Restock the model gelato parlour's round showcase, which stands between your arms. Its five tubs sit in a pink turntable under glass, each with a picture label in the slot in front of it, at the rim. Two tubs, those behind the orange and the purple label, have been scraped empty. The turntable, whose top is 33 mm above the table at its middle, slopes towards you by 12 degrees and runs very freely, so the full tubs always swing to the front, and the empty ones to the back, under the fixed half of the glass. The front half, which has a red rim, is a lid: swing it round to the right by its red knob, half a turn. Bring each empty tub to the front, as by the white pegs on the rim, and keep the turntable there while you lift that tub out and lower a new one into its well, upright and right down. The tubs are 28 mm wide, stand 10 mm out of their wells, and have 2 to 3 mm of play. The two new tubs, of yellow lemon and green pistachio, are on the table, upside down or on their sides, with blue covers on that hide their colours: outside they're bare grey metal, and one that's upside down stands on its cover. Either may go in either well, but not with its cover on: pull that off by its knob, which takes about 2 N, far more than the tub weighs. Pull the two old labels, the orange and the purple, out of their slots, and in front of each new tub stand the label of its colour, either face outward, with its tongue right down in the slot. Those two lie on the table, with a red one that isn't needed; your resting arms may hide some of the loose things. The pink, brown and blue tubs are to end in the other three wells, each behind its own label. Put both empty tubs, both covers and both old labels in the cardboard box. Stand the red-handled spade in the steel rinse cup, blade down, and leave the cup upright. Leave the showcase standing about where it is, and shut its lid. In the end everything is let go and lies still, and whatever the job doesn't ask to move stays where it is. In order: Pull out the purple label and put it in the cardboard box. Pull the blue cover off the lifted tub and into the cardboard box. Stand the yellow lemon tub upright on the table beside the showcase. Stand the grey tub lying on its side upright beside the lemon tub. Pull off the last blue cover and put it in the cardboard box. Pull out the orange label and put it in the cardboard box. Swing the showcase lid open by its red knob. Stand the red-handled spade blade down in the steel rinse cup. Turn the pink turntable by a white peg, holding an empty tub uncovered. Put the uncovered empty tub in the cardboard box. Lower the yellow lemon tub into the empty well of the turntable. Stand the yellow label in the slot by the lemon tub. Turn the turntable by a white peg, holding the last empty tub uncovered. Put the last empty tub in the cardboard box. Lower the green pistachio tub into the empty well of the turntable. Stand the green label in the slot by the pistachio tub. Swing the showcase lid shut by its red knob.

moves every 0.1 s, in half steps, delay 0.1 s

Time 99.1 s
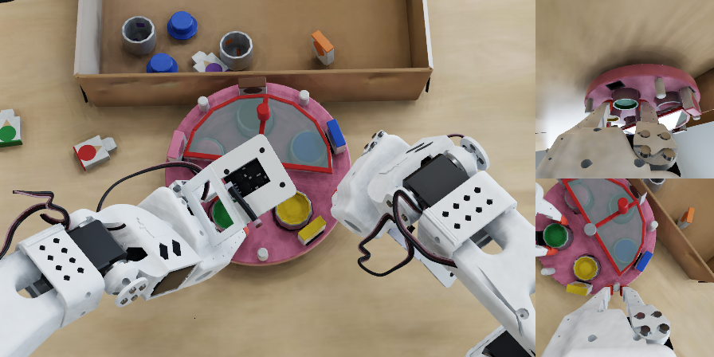C564 R516663329476589539437516424008 L493665323550574544550517415028

L514496487502510496509
L508474485502508498507
L502454486
L492452497500496496500
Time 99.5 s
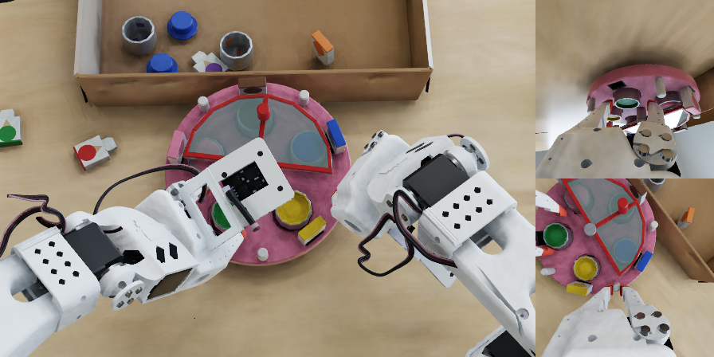C564 R516663329476589539437516424008 L492662322550575543549517414036

L485460506499488494500
L460476514499474492500
L439482521500460486500
L410492530504440478500
